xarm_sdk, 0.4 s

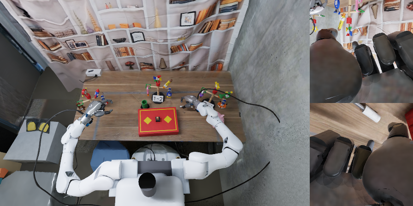R 592 -247 69, 1 33 -94, -100 0 -1, 40, tips -40 -140 234, -39 -190 235, -9 -140 134, 11 -142 126, 27 -153 114. L 449 299 329, 26 -77 -58, 92 2 39, 39, tips -42 145 229, -42 194 229, -13 148 138, 9 151 137, 24 157 120. Camera -110 -33 1416, 47 2 -88, 0 -100 -2
right.set_servo_cartesian([592.3, -246.6, 69.4, -179.5, 19.5, -89.6])
right.set_gripper_position(352)
right.move_thumb(-40.2, -140.0, 234.4)
right.move_index(-38.6, -190.0, 234.7)
right.move_middle(-8.7, -140.2, 134.4)
right.move_ring(11.1, -142.2, 126.1)
right.move_little(27.2, -152.6, 113.7)
left.set_servo_cartesian([448.5, 298.6, 328.7, 146.0, 45.9, 65.4])
left.set_gripper_position(356)
left.move_thumb(-42.4, 145.0, 228.6)
left.move_index(-42.1, 194.4, 229.4)
left.move_middle(-13.1, 148.5, 138.4)
left.move_ring(9.0, 150.5, 137.2)
left.move_little(24.0, 157.3, 119.5)

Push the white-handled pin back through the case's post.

right.set_servo_cartesian([600.8, -259.1, 61.9, -181.0, 20.9, -94.7])
right.set_gripper_position(345)
left.set_servo_cartesian([448.5, 298.5, 328.5, 146.0, 45.9, 65.4])
left.set_gripper_position(348)
left.move_thumb(-42.4, 144.9, 228.6)
left.move_index(-42.2, 194.7, 229.5)
